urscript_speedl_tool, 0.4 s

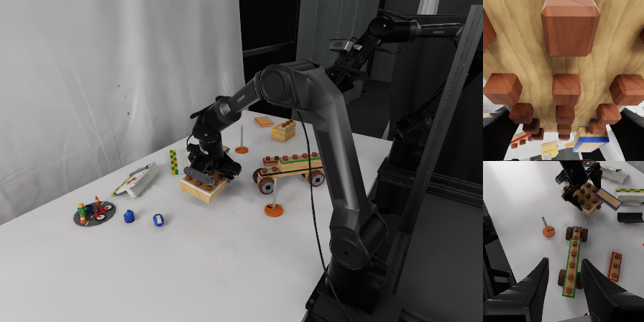R 235 217 801, -63 68 -37, -41 12 91, 35. L -76 431 747, 1 85 53, -88 -25 41, 95. Camera 497, 0 47 88, 100 0 0

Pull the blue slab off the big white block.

speedl(in_tool([0.048, 0.051, 0.025, -0.10, 0.07, 0.41]), a=5) # right
rq_move(168) # right
speedl(in_tool([-0.073, 0.073, 0.031, -0.41, 0.00, 0.09]), a=5) # left
rq_move(115) # left
